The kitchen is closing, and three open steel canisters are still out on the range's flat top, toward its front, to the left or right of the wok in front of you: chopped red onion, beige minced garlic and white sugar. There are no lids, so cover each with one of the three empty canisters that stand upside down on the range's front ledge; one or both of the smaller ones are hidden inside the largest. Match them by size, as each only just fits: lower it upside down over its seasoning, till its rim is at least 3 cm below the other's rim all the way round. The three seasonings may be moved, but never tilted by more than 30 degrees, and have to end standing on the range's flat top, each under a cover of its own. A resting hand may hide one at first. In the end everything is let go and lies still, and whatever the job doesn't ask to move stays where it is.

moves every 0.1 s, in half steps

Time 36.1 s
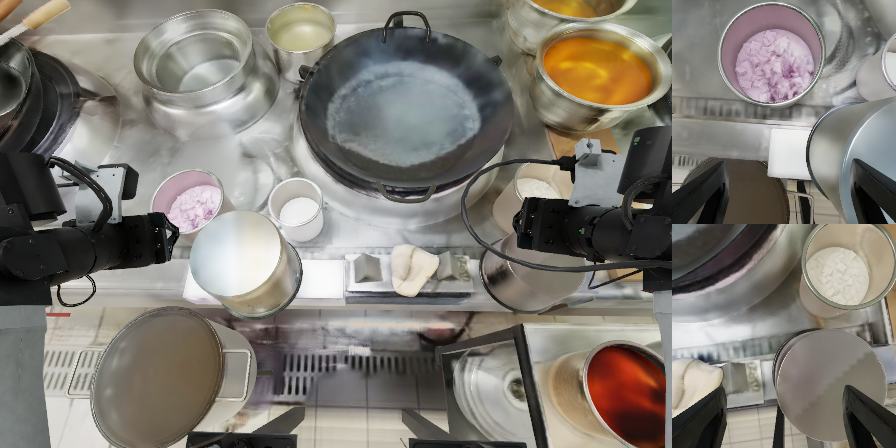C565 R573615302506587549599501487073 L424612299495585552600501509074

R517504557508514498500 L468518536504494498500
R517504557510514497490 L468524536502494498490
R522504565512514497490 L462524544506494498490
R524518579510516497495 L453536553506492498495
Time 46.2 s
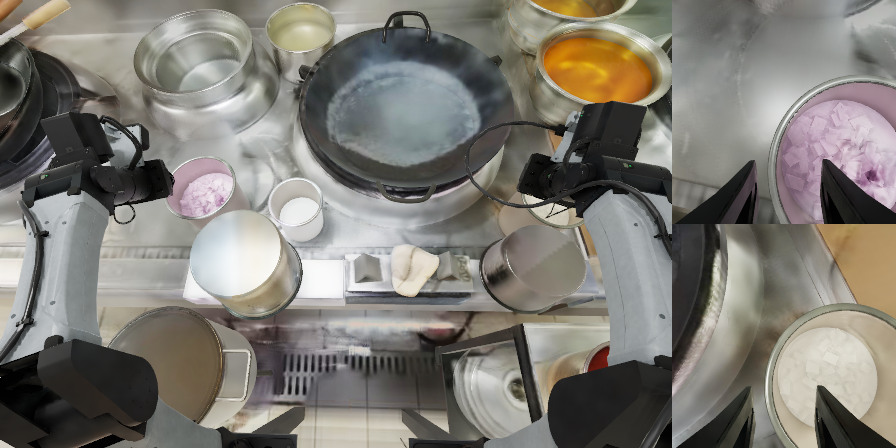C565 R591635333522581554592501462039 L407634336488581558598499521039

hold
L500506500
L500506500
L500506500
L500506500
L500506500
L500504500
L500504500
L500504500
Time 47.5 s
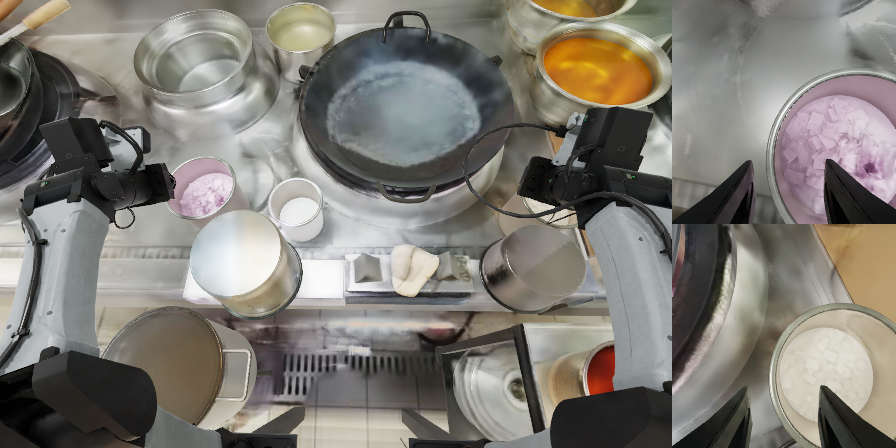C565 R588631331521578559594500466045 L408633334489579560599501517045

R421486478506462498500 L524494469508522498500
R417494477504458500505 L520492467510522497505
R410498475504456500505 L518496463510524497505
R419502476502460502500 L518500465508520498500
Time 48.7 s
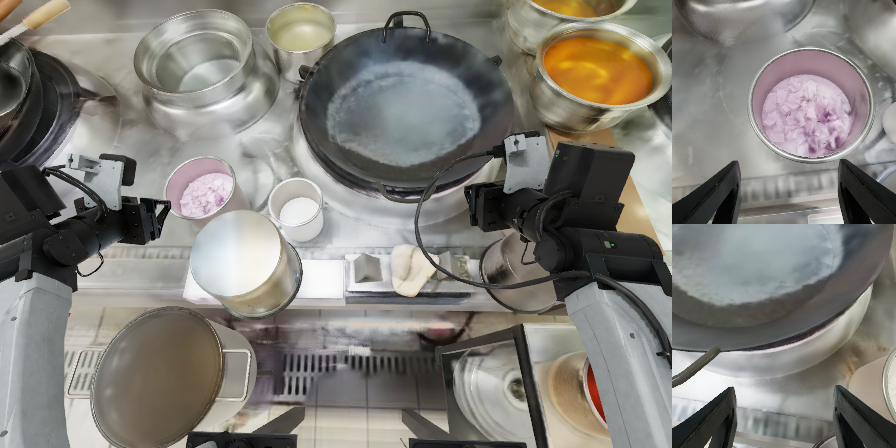C565 R558620321489567574599499515060 L414622317506568573599503489059

R418508472504458504500 L515494451508522492500
R414506471506456506505 L517486447510526491505
R406508467506454506505 L521484441510528491500
R416514471502460506500 L517488451510524493500
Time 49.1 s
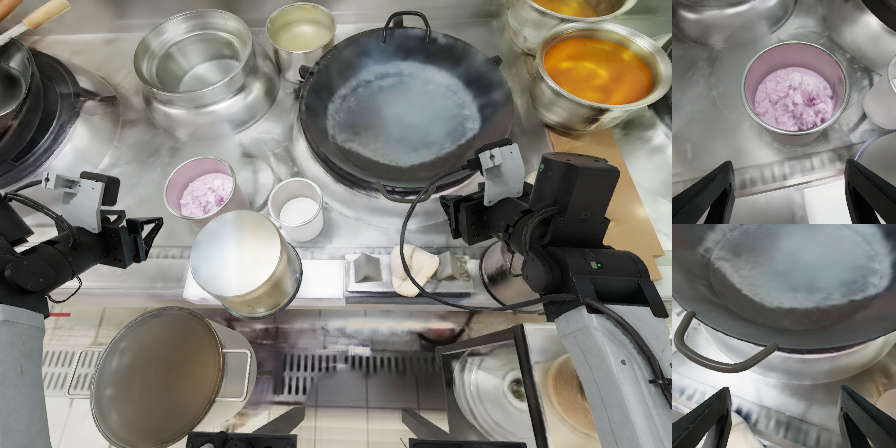C565 R545618317473562574594499535067 L414617307514565574598502480067

R414512469502456506505 L519482451512526493500
R410512467504454508505 L523484445512530491500
R420514468502460506500 L518488455512524491500
R414514465504456508505 L520478459516526495509
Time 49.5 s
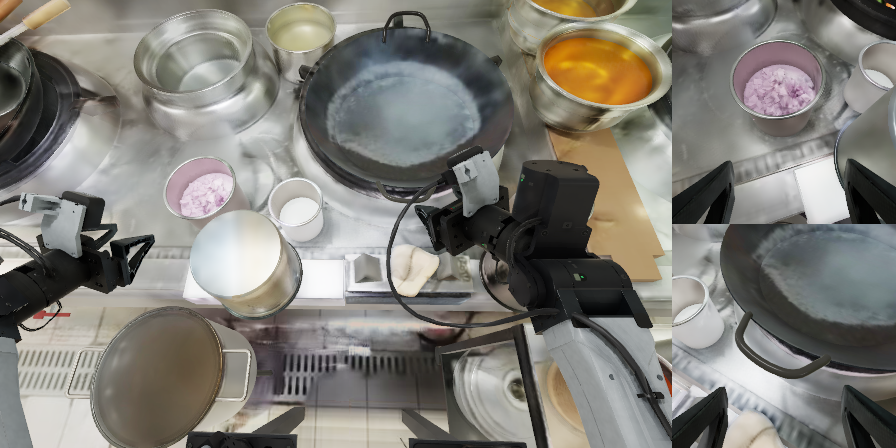C565 R535617314459558571586499551072 L415614298523563575595500470070

R408514463504454508500 L523478453518528493509
R420518464502460508500 L518480463516524493500
R416520463502458508500 L520476465520526495505
R412520459503454510500 L524476463522528495505
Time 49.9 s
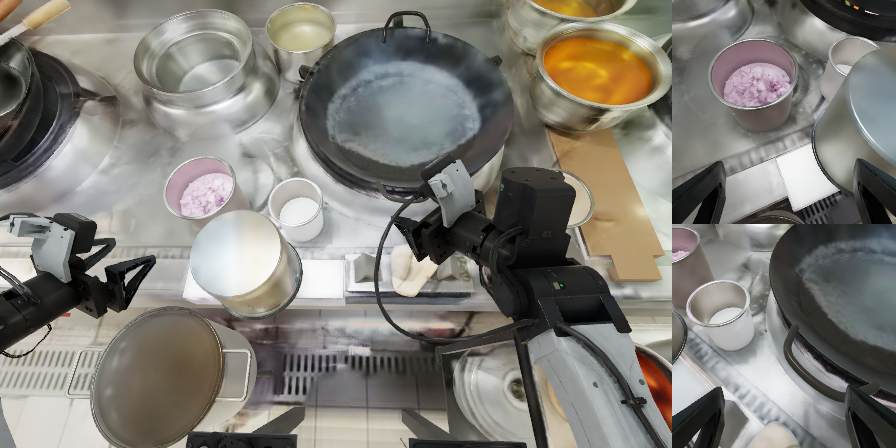C565 R524617310446553565576498565075 L418614290533560573592496461079

R422520462500458508500 L516474471522524497500
R420520460501456510509 L521476477526524499505
R412520459503454510509 L527480475526526499505
R422526460499460510500 L523484479522522497500
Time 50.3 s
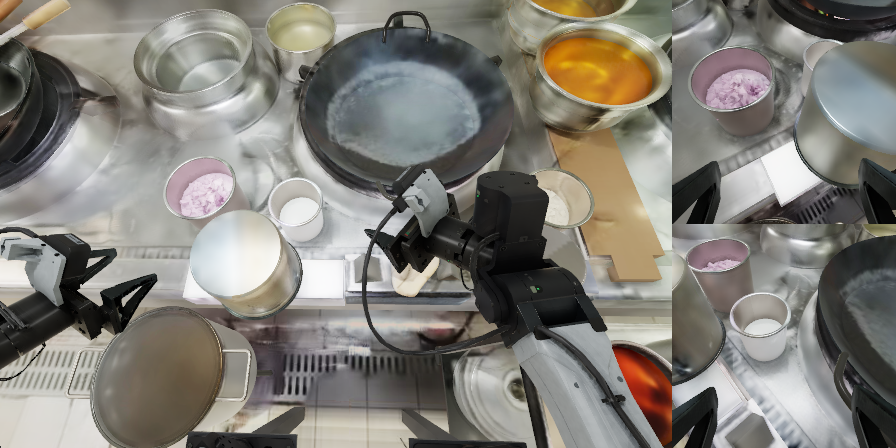C565 R513616306433548557563497578083 L421612285542555572587497451084

R420532458497458510505 L527494482522522497500
R414536459497454510505 L531504482522522493500
R424536464494460508500 L527508484520518491500
R422544462492458508500 L533518486520520491509
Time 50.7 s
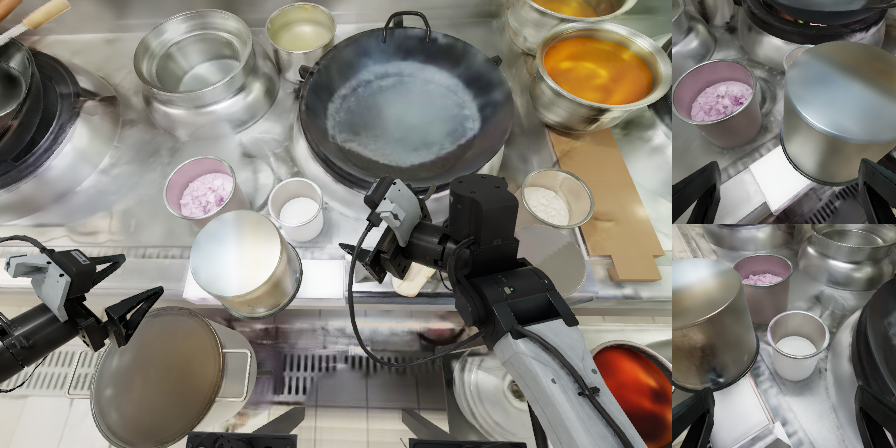C565 R503615302422542546549496587088 L425613282549550571582501443086

R416546461493454510500 L539526486519520489509
R426546462492460508500 L535524488515516489500
R424550458490458509508 L540526492515518487500
R420546456490456509508 L546530494517518487500
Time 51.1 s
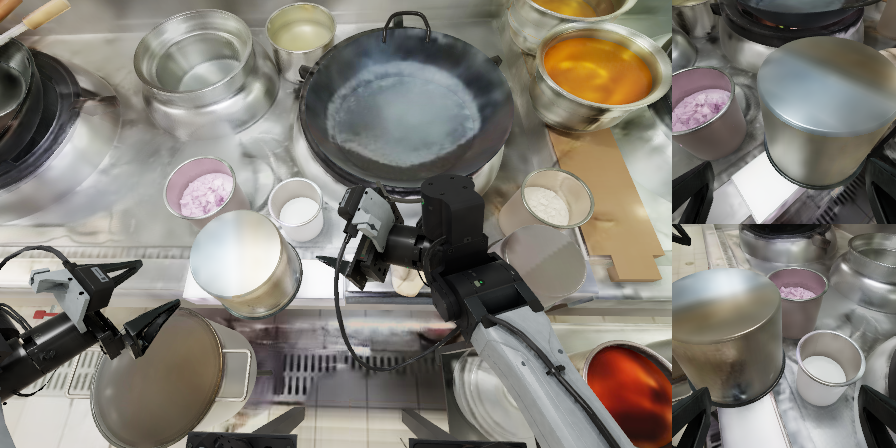C565 R492616299413537533533495594093 L430617279557545569576501436092

R430546462490460507500 L540526494515516487500
R436548465490466507500 L540528500513514487506
R442540471494470508500 L538530504513510489506
R450542471492474506500 L536530504509508487500
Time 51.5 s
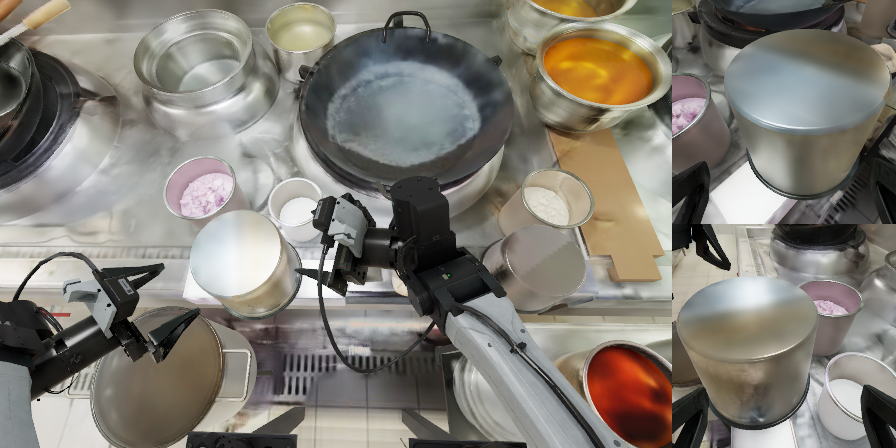C565 R483618296408533521520494598095 L435623279563542566571504430097

R461556474488480501500 L530524506505504486500
R469562478486486499500 L527522509505502486500
R471566480486488499500 L524522507501500486500
R475566481486490499500 L524518505499498484500
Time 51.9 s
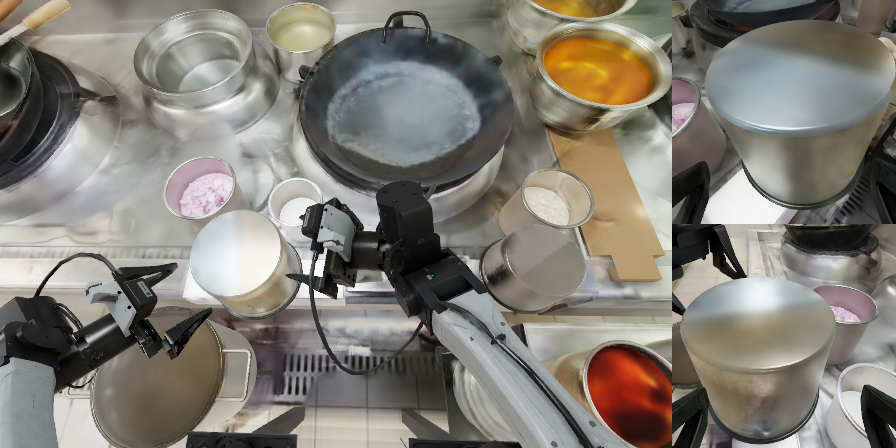C565 R479621295407531517516493598095 L438627280564540566569508428097

R481558483484492497500 L520512503497498482500
R483556483482494497500 L520512501495498482500
R483556485484494497500 L518514503497498482500
R481560485484494497500 L520516503497498484500
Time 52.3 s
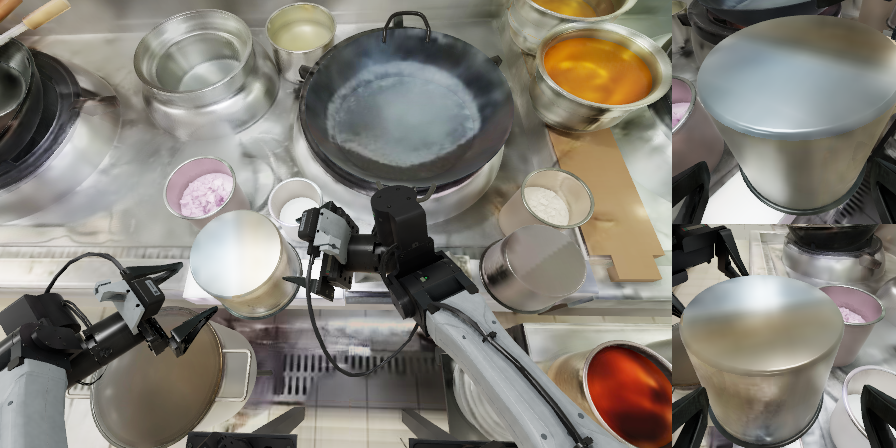C565 R477623294406531516515493599095 L439629281564540566570507428097

R481564485484494495500 L520516501497498484500
R485560487484496495500 L518512499497498484500
R489554487484496495500 L516508497497498484500
R491550488484496495500 L514506497497498484500
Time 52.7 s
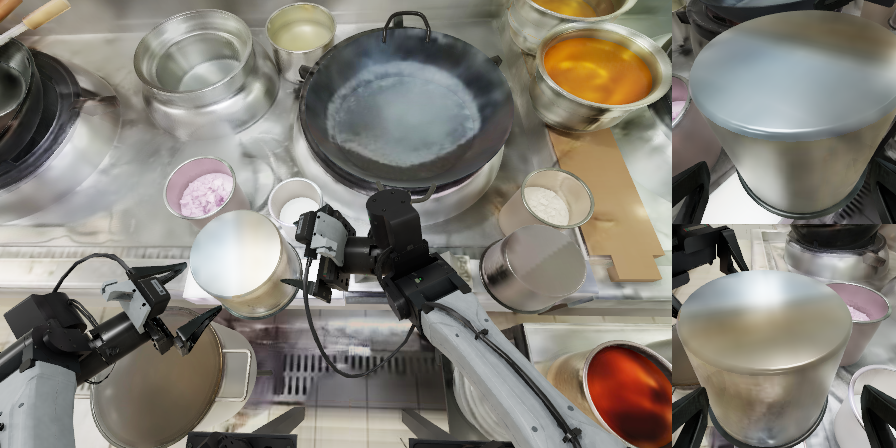C565 R476625294406531516514494599095 L440630281563540566570506429097

R493548488486496495500 L514504497497500484500
R491546488486496495500 L512504497499500486500
R491546488486496495500 L512504499499500486500
R493540490488496497500 L510504499499500488500
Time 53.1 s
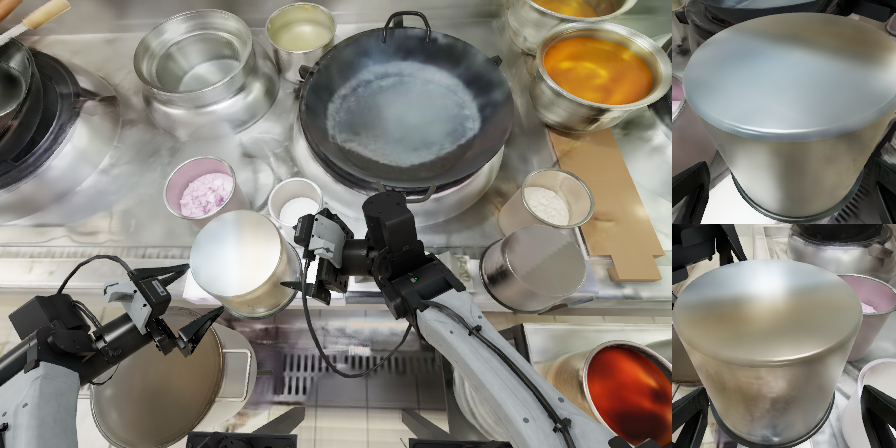C565 R475629293407533514513497599095 L441630281565538566570503429097

R498524492492498498500 L506502500500500492500
R500508494
R498498496
R498496498
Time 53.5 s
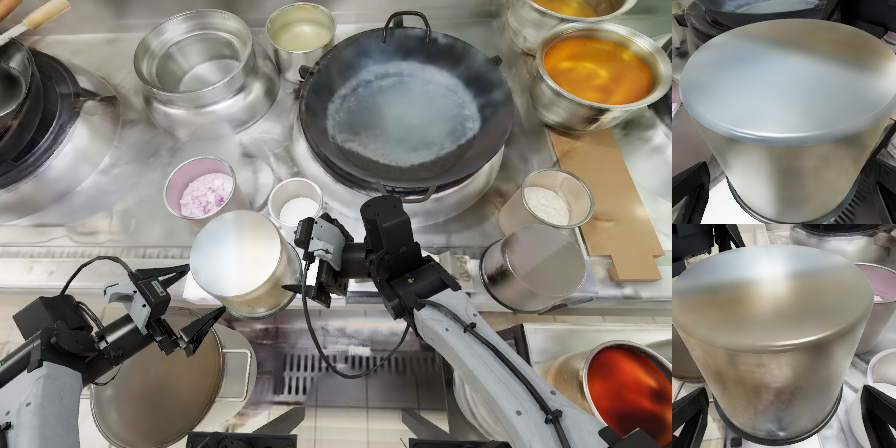C565 R475631292407534513513500599095 L441630281566536566571502429097

R498496498
hold
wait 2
R479496489500496502500 L514500505500502498500
R459496480500494502500 L531500510
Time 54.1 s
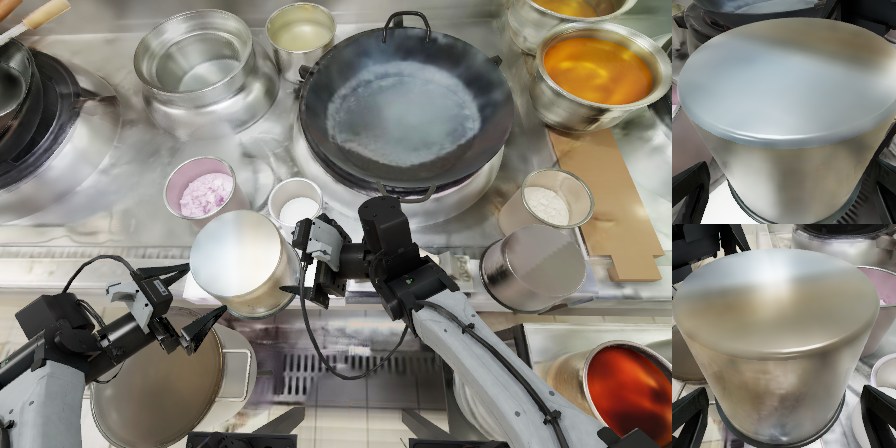C565 R473630291406533511511500599095 L442631282566536566570503428097

R454494468498488504500 L540492504497506490500
R464494468496486504500 L538480492495504482500
R472494469496486504500 L532482492497506484494
R472494469498486504500 L528484492501506490494
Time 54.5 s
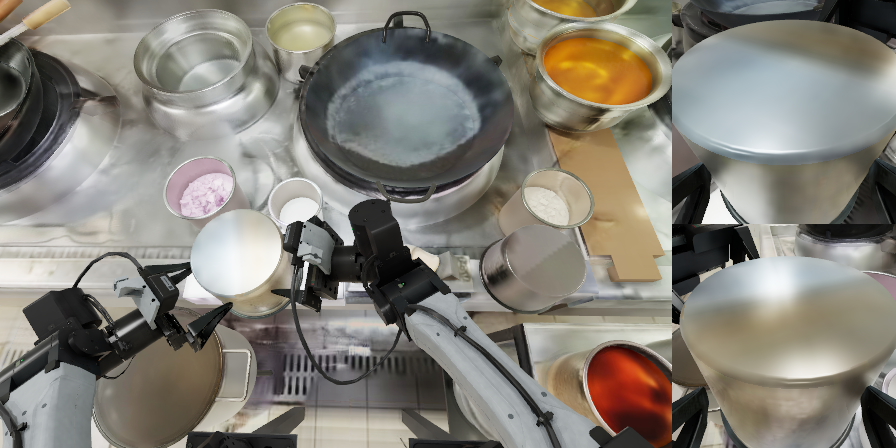C565 R471630290406532511511500599095 L444631283566535566570500429096

R472492469500484504494 L528482492504508492494
R472490467500482506494 L528482492504508492495
R472484463502480506500 L528478494506508492500
R470478464502480508500 L528474494508508492500
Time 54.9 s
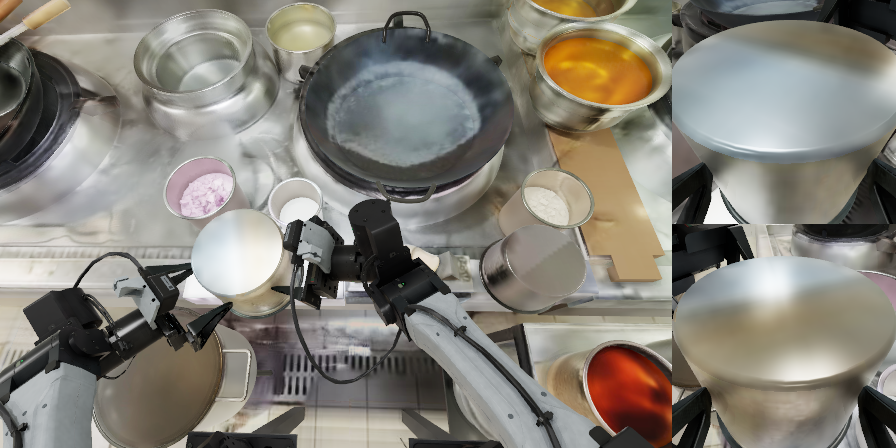C565 R471630291406533513513499599092 L444631283567535566570499429094

R470462464505480510500 L528464494510508491506
R470448464507478512500 L528452496510508491500
R470432462507478512500 L528438494512508493500
R472418461507478512500 L530422494512510493500
R472394461509480514500 L530400496516510493500
R474376461513480515500 L530382498520510493500
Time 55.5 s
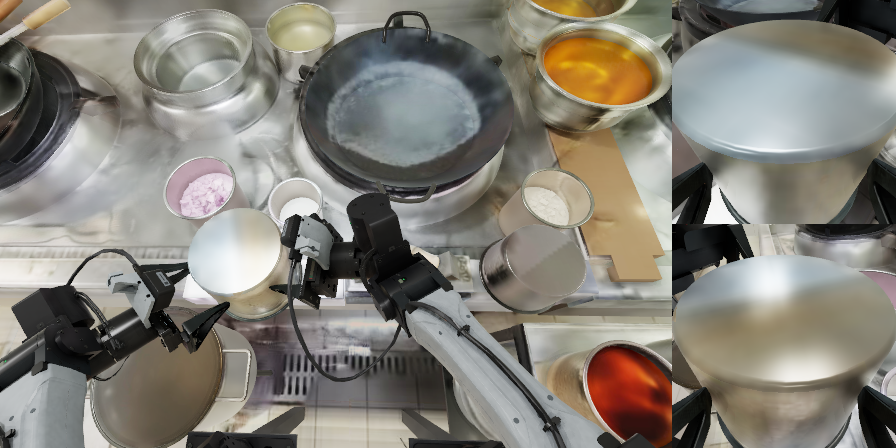C565 R471626291406534510512504599091 L444627282566539565571497430094

R476360461515480517500 L530372500522510491500
R476354459517480517500 L530368500519510489500
R478352457515480517500 L530366500517510489500
R480352455515480517500 L530368500517510487500
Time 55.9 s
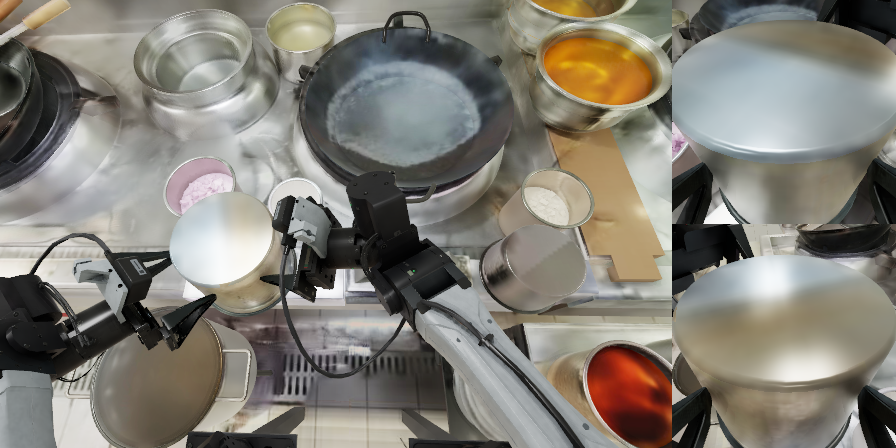C565 R471613291406532511512503599091 L444613282565539565571499430094

R478364459513480515500 L530372500517512487500
R474376463509480514500 L530374500517512485500
R457392474511480513500 L519388517519512487500
R439408487511480515500 L508400532522512491500
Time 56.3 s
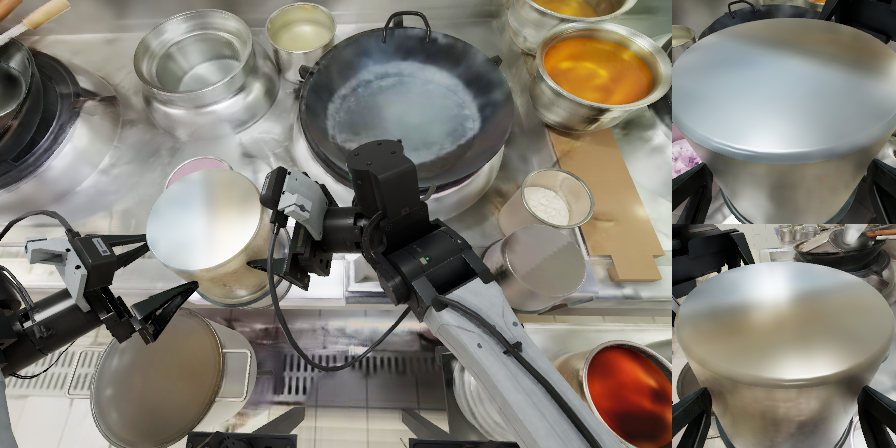C565 R470598293405529512513501599091 L442600284566537565571497429094

R424440502509480516500 L493430548518512491500
R414460511507480514500 L485448557516512491500
R422468500507480512500 L495456546516512491500
R420468498507480514500 L495452548518514493500
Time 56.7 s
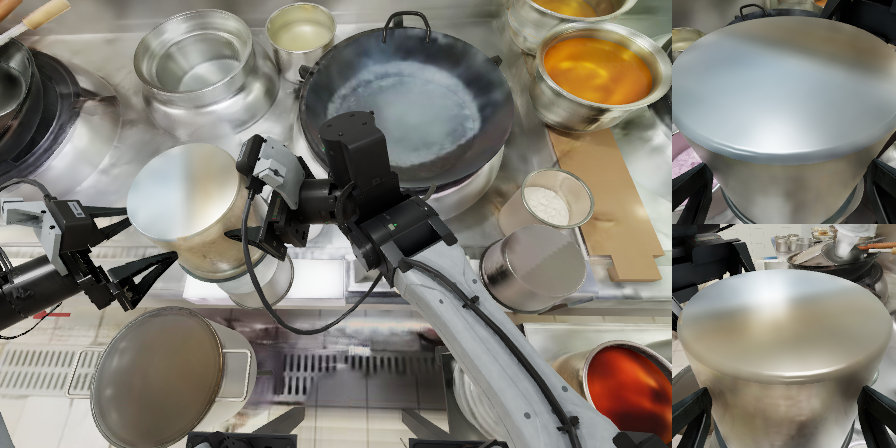C565 R462597302404526512513501599091 L435599293567537564571495429094

R416462503511482515500 L493446554522514495500
R422466494509482512500 L501448546522514495500
R419472492511480511500 L499452548526514497500
R416470495515480515500 L495448554532514498500
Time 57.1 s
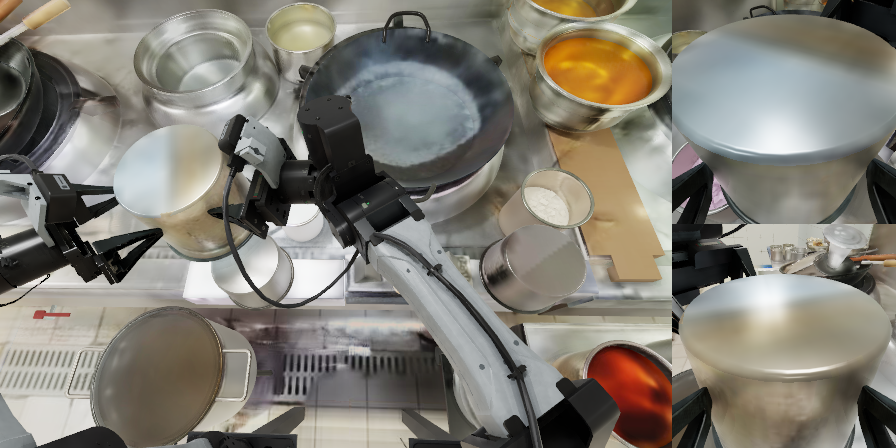C565 R455596310403521514514497599091 L428598302567536565570497429093

R423468486515480513500 L503446546532514498500
R417474488515480513500 L501450548532514498500
R409470493519480515500 L495446556536514500500
R419470480515480513500 L504446544534514498500
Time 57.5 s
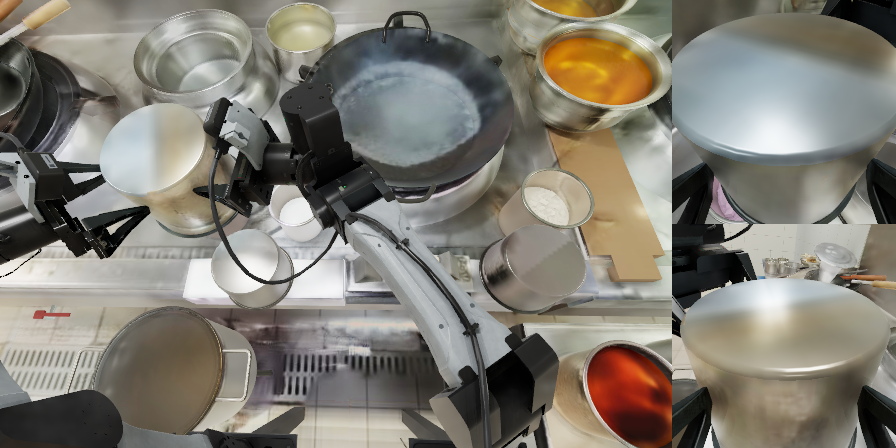C565 R448596319402515515514491599091 L421598311567534567570504428093

R415478481513482513500 L504452544530514496500
R411474483515480515500 L503448548532516498500
R418472474515480513500 L508446542532516498500
R426484466511480509500 L518458533528516496500
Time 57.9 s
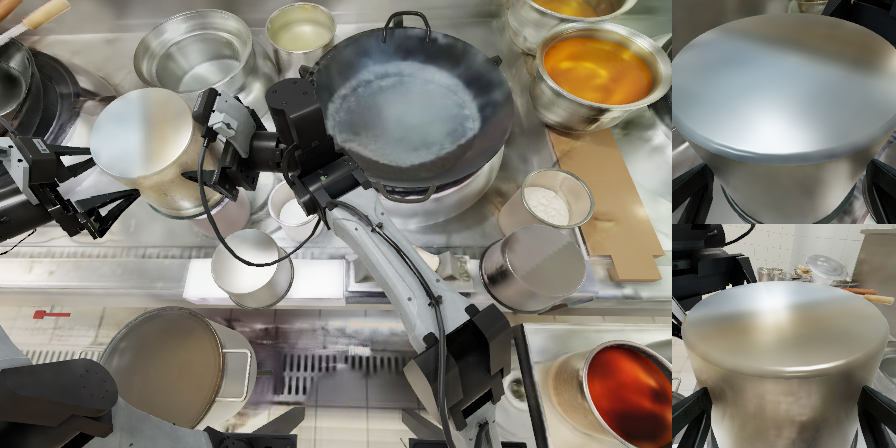C565 R442597326402510517515486598091 L415599318566531568569509428093

R430486460511480509500 L523460527526516497500
R439488451508480508500 L535458514524514495500
R449496445506480504500 L544460502522514495500
R459494446504482502500 L544464498518514495500
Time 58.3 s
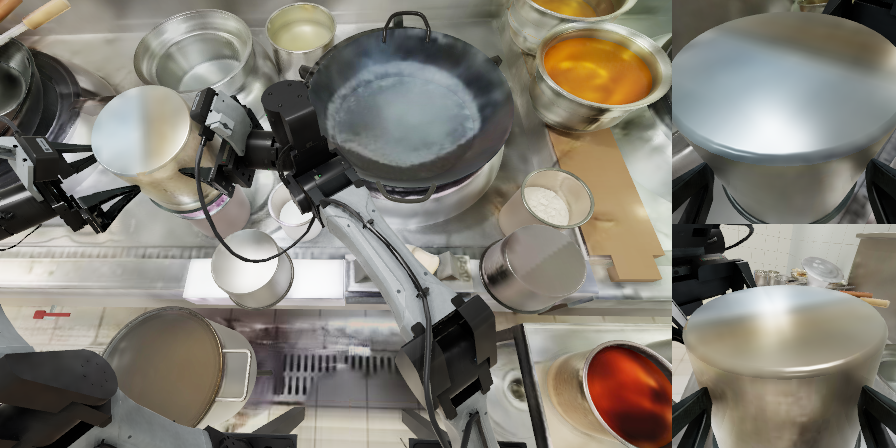C565 R440598328402508518516484597091 L413601321567529568568511428092

R465494452504482502500 L538458494516512497500
R468494456504484502500 L536456494516510499500
R472496461504486502500 L530458496516510501500
R472496463504486502500 L530460496516508499500
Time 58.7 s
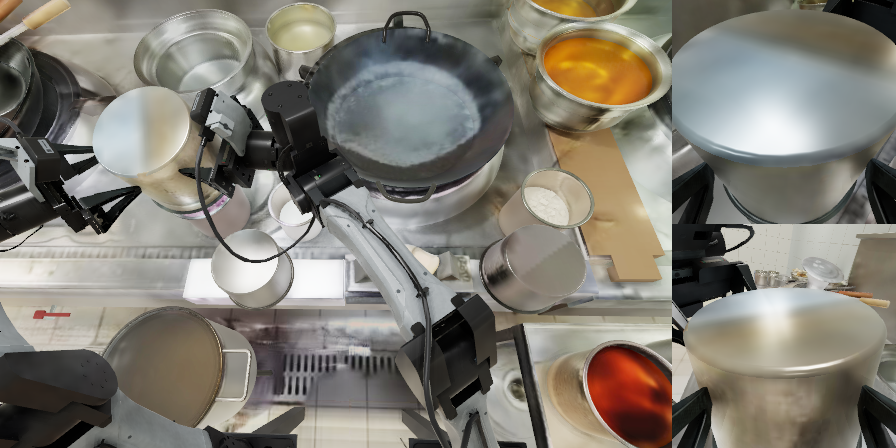C565 R440598328402508518516484597091 L413601321567529568568511428092

R474498467502488500500 L526462499516508501500
R478500471502488500500 L524466497512508499500
R481502475502490500500 L522464495512506501500
R481502475502490500500 L520464497512506501500
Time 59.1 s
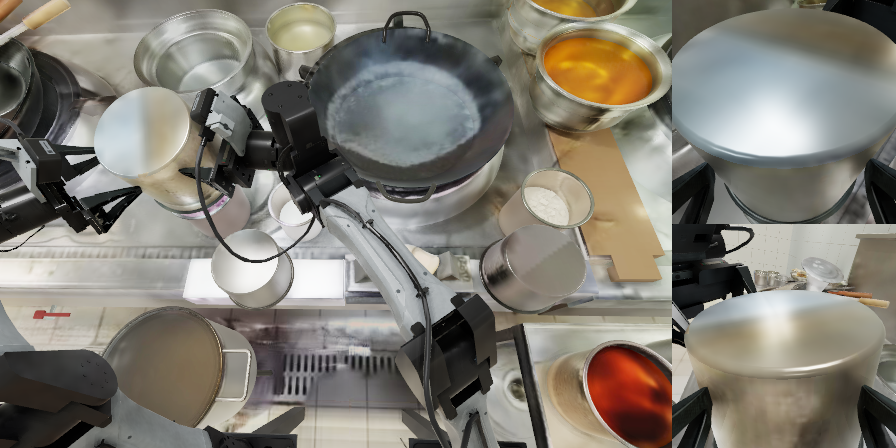C565 R440598328402508518516484597090 L413602321567529568568511428091

R481502475502490500500 L522464497512506501500
R481502475502490500500 L520464497514506501500
R481502475502490500500 L522464497514506501500
R481502475502490500500 L522464497512506501500
R481502475500490500500 L522464495512506499500
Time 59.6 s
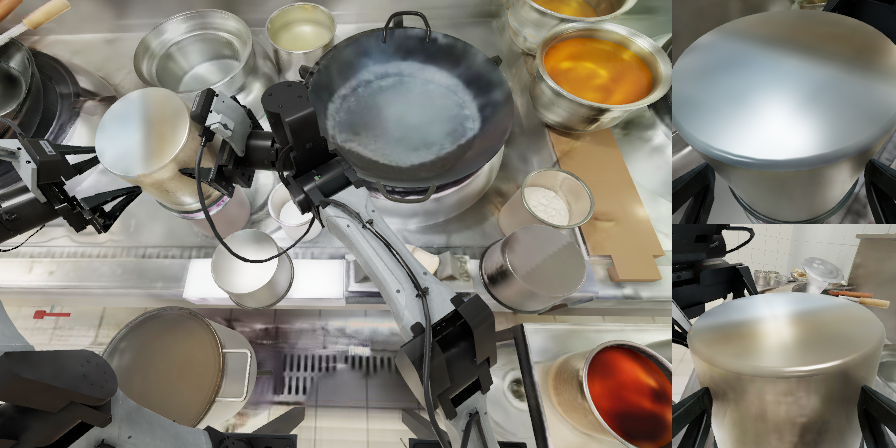C565 R440598328402508518516484597090 L413602321567529568568512428091

R483502477500490500500 L522464495512506501500
R483502477500490500500 L522464495512506501500
R483502479500490500500 L520464495510506499500
R485502479500490500500 L520466495510506499500
R485502479500492500500 L520468497512506501500
R485502481500492500500 L520474499510506501500
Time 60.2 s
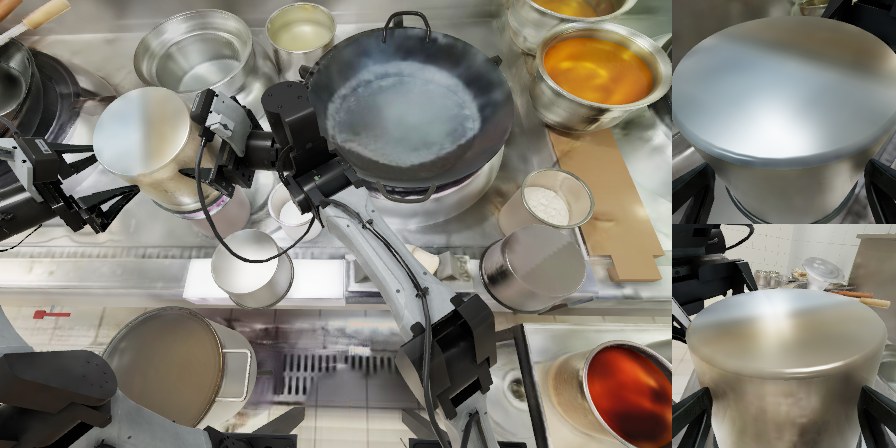C565 R440598328402508518516484597090 L412601321567528569568512428091

R485502481500492500500 L520476497508506500500
R485502481500492500500 L520476497508506500500
R485502481500492500500 L518476499510506501500
R485502481500492500500 L518476499510506501500
R485502481500492500500 L520476499510506501500
R485502481500492500500 L520476499510506501500
R485502481500492500500 L520476497508506500500
R485502481500492500500 L520476499508506500500
R485502481500492500500 L520476499510506501500
R476498465502488500500 L530470496512508499500
R467496452504482502500 L542464494512512497500
R461506444504480502500 L542478492512510497500
R456516434506478502500 L540494492514510497500
R454534436504478500500 L540510492512510495500
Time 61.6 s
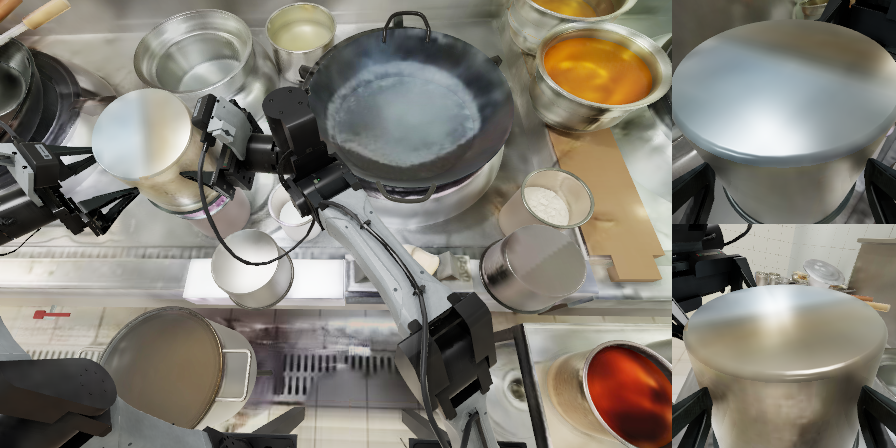C565 R439601328402507517515482597090 L412602320566528570569516429091

R456542436502480498500 L540520492508512492500
R461538442502480498500 L544520498507512490500
R463534444502480498500 L548520501508514492500
R463528448502480500500 L550516501506514492500
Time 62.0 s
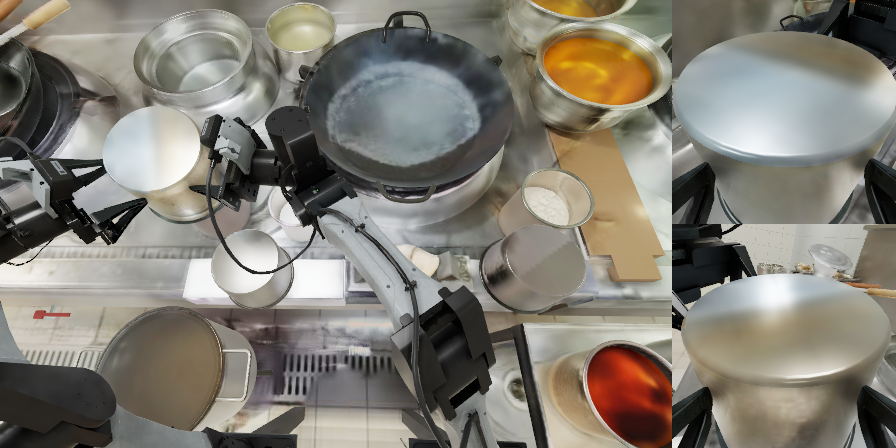C565 R439609328402509516515483598090 L411608319566527571569516430091

R461534452502480500500 L552516503506514492500
R462522458502480500500 L551520515504514492500
R462508464502480500500 L549524523499516488500
R462500468502480500500 L550514529499516490500
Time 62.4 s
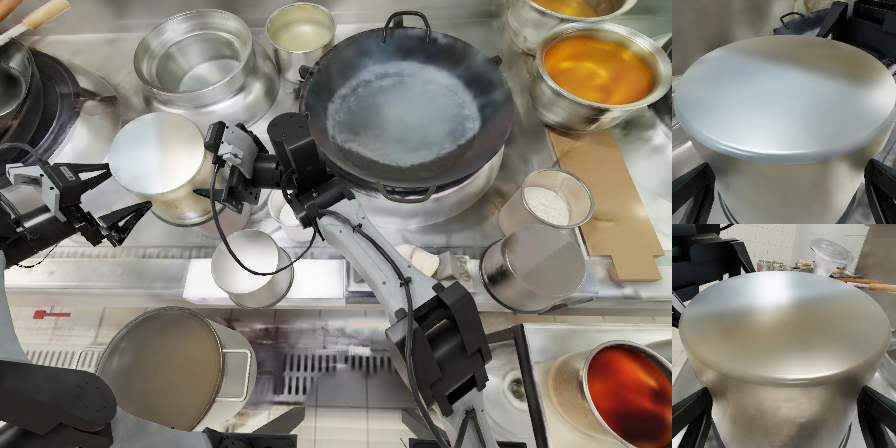C565 R438613329402510516514483598090 L411611320565526571569517430091

R461502474502480500500 L550514535500516492500
R461506476502482500500 L548520539497516490500
R461510474500482500500 L548526539495516488500
R458516470496482498500 L550536535491516484500
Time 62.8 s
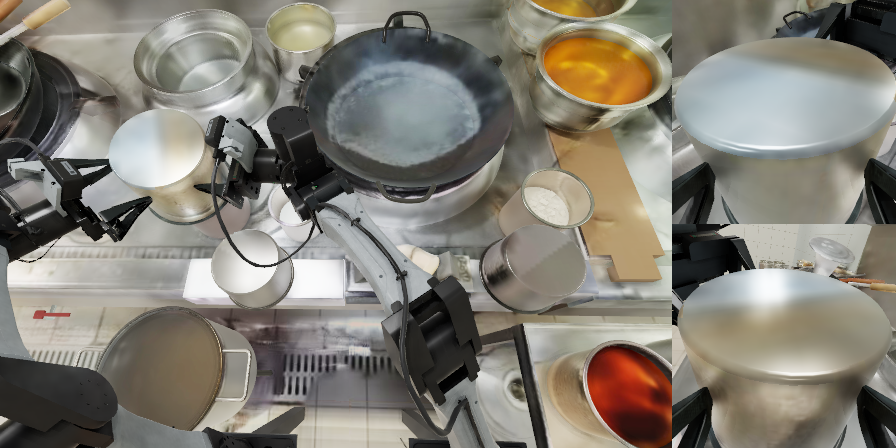C565 R438613331402510514513484598090 L411611322564527572570518431091

R458522468494482496500 L550544533487516485500
R458532466490482495500 L550558531483516483500
R456544464488482493500 L550574529481516483500
R456556462486482493500 L550586527479516485500
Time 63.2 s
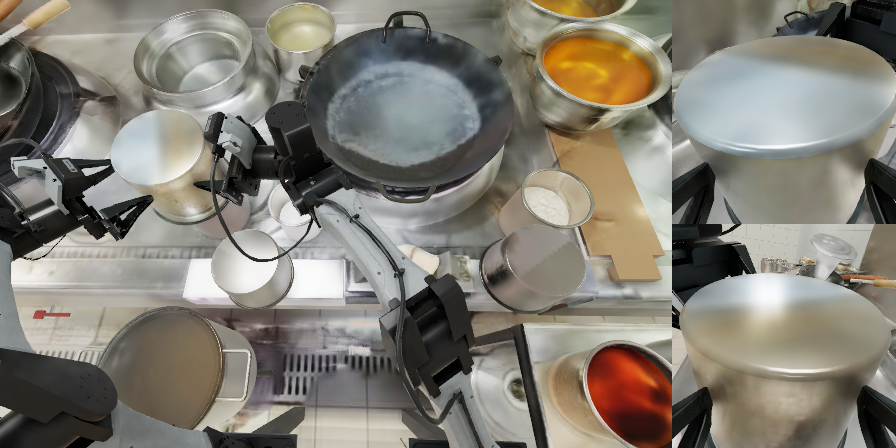C565 R437614332402511513512486598090 L410613323565526571570513430091

R456568462483482491500 L552596527479516485500
R456592460483482489500 L551606525479514487500
R458610460483482489500 L551608521483514489500
R457600454488482493500 L553598517487514487500
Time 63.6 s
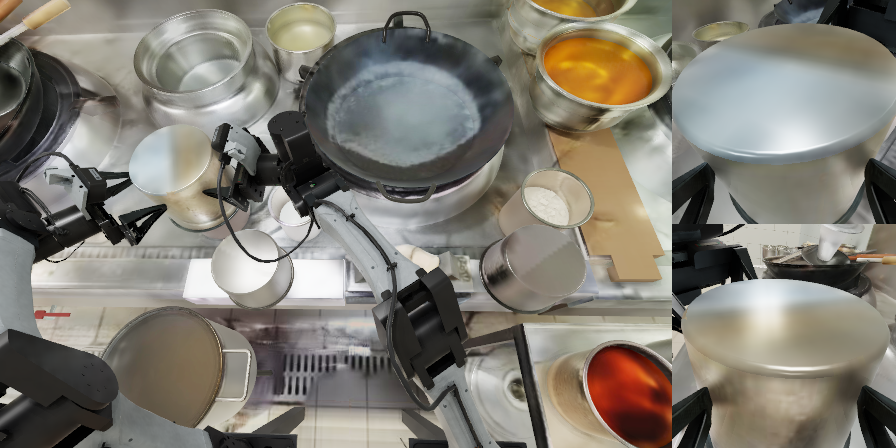C565 R437624334402516512511490599090 L410625325565532569571507430091

R457586452490482495500 L553584515491514484500
R457564450490482495500 L553564513493514482500
R466554458492484494500 L547554511495512484500
R470546466494486496500 L541546512497512484500
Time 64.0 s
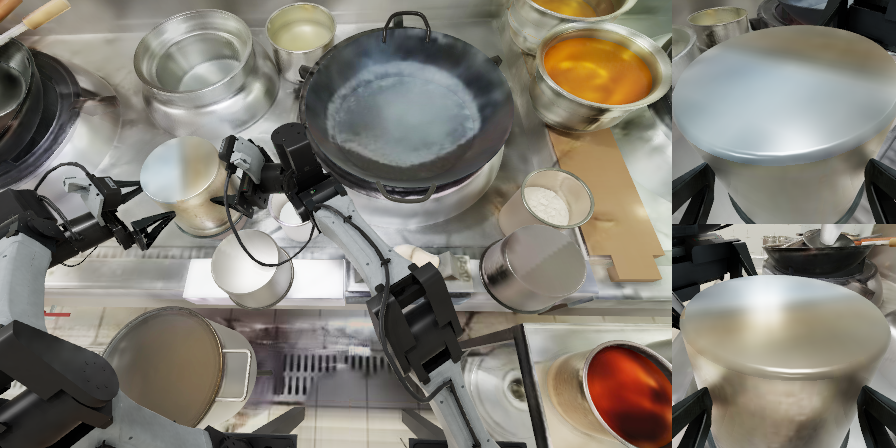C565 R437632334402518512510492599090 L410632325564533569571506430091

R474542469494488496500 L537544510497512486500
R477544473494490496500 L535546510495510488500
R476542471494490496500 L535546510495510488500
R479544477492492496500 L530546508495510488500
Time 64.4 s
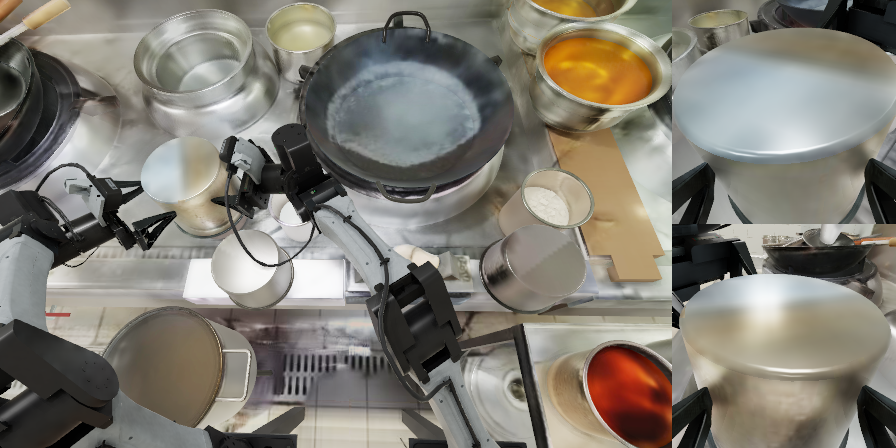C565 R437632335402518512510492599090 L410632325565532569571507430091

R483544481492494494500 L526546507493508490500
R487544485492496494500 L522546507493506490500
R489544489492498494500 L518546507494506492500
R494546492490498493500 L514546505494506492500
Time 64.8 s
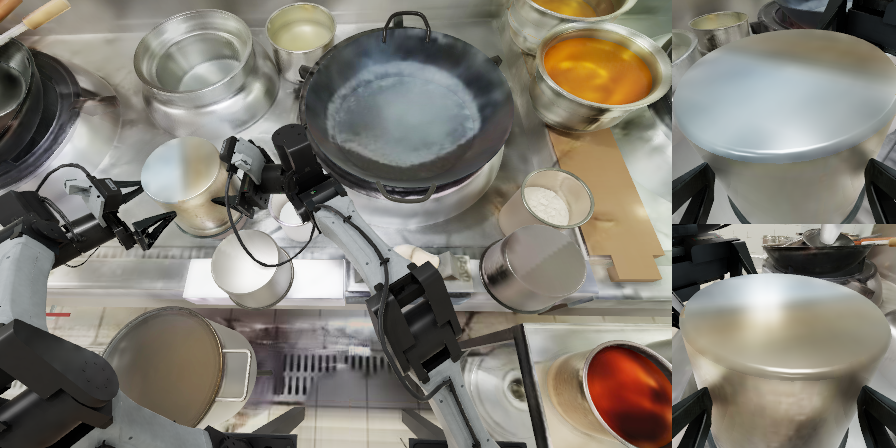C565 R437633335402518512510492599090 L410632325565531569571507430091

R494546492490498493500 L514546505492504492500
R494544492492498494500 L514546505494504492500
R492544492490498495500 L514546505492504492500
R492544492490498495500 L514546505492504492500
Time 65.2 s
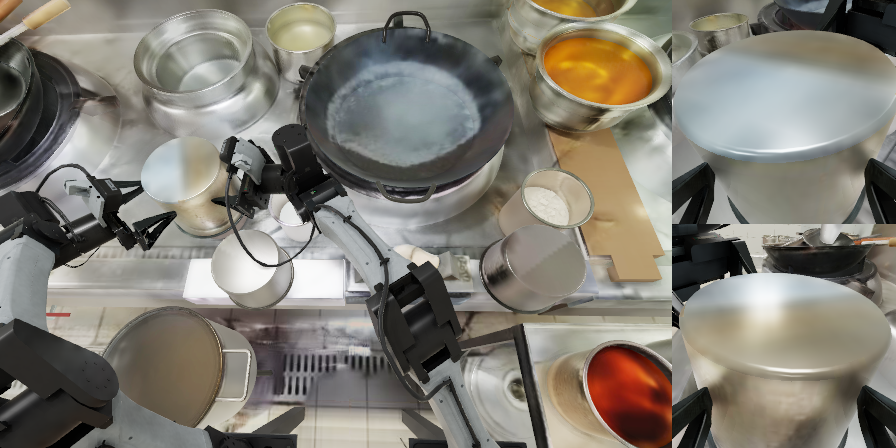C565 R437633335402518512510492599090 L410632325565531570571507430091

R492544492490498495500 L514544505492504494500
R492544492490498495500 L514546505492504494500
R492544492490498495500 L514544505492504494500
R492544492490498495500 L514544505492504494500
R492544492490498495500 L514544505492504494500
R492544492490498495500 L514544505492504494500
R492544492490498495500 L514544505492504494500
R492544492490498495500 L514544505492504494500
R492542492490498495500 L514544505492504494500
R500500500500500500500 L500500500500500500500
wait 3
R506500498 L496500496500500500514
R512496497 L491496490
R522486495500500500507 L483488485
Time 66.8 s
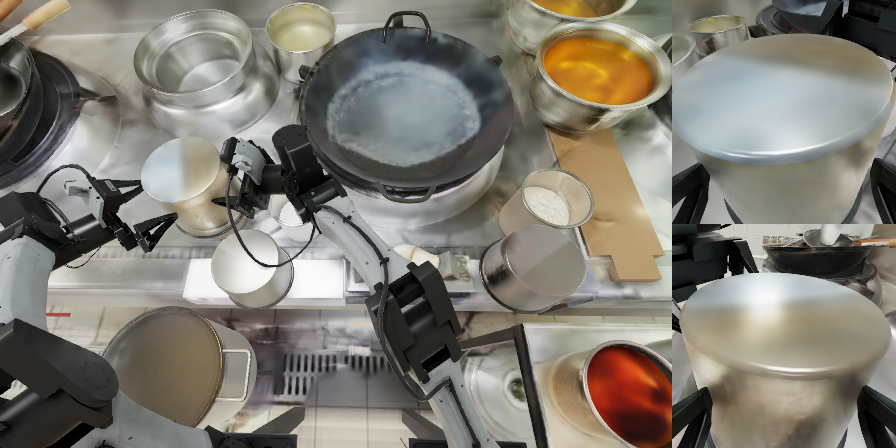C565 R437633334402518511510491599092 L410632324566530569571506430098

R532476492498500498507 L473478481
R538464496498502498505 L467470484504498506500
R542450504 L461466486509498510500
R539450510500506500500 L461482490507496510500
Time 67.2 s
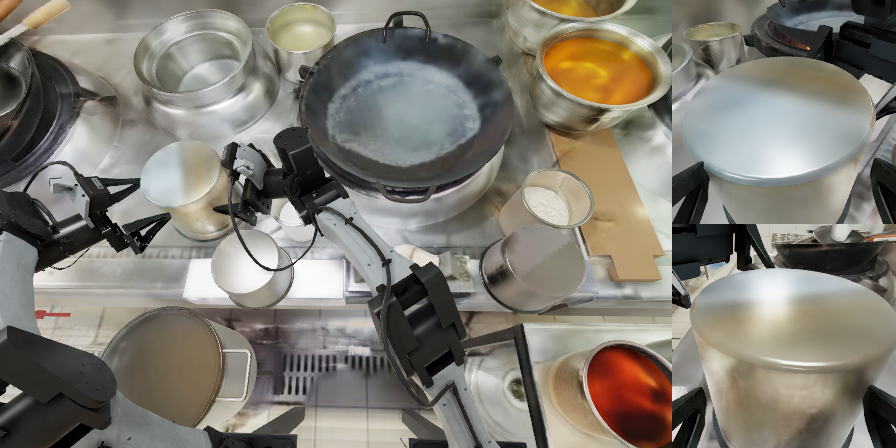C565 R438634331402519507506493600098 L411625322568528568569505428098

R537450514502508502500 L460500494505496510500
R535450520504510502500 L458520494496492508500
R535452524504512502500 L456528496492490508500
R535450526506514502500 L456536496490490507500
